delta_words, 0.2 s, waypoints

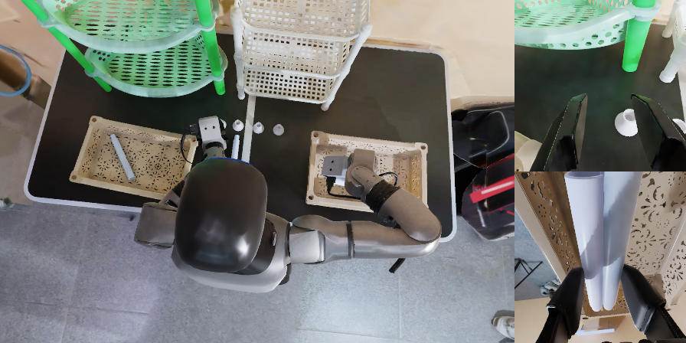R 274 799 172, 23 97 -4, 24 -1 97, 32. L -122 843 358, -20 37 91, 98 5 20, 39. Camera 920, 2 97 24, 100 -2 0

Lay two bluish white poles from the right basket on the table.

R left 40 up 11 away 21 tipaway 5 ccw 20 close 32 L left 21 up 6 near 21 tipnear 6 cw 19 open 1
